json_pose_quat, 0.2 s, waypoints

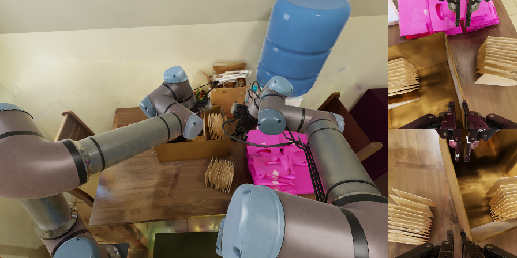R 434 -218 200, 7 34 -94, 98 -19 0, 11. L 471 -70 195, -6 -28 -96, -98 20 0, 12. Camera -92 -43 897, 64 0 -77, -3 -100 -2
{"right": {"position": [0.434, -0.218, 0.200], "rotation": [0.111, -0.760, -0.626, -0.135], "gripper": 0.011}, "left": {"position": [0.471, -0.070, 0.195], "rotation": [0.111, 0.628, -0.765, 0.089], "gripper": 0.012}}

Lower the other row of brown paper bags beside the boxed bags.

{"right": {"position": [0.327, -0.229, 0.174], "rotation": [0.147, -0.811, -0.556, -0.107]}, "left": {"position": [0.387, -0.076, 0.173], "rotation": [0.149, 0.573, -0.805, 0.031]}}
